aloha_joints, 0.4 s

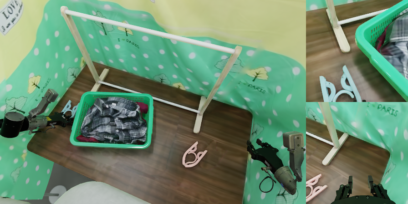R joints 94 105 -118 -121 73 14 5, 409 -332 193, 74 34 -58, 42 -91 0, 32. L joints -68 97 113 -92 -70 4 -21, 336 483 37, 55 -26 -79, -39 -92 3, 12. Camera 126 -18 844, 46 14 -88, 30 -96 0
[-1.180, 1.701, 1.970, -1.602, -1.224, 0.061, -0.375, 0.17, 1.644, 1.829, -2.062, -2.116, 1.272, 0.253, 0.084, 0.46]

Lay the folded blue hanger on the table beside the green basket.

[-1.161, 1.665, 2.001, -1.570, -1.240, 0.021, -0.358, 0.00, 1.644, 1.829, -2.062, -2.116, 1.272, 0.253, 0.084, 0.46]
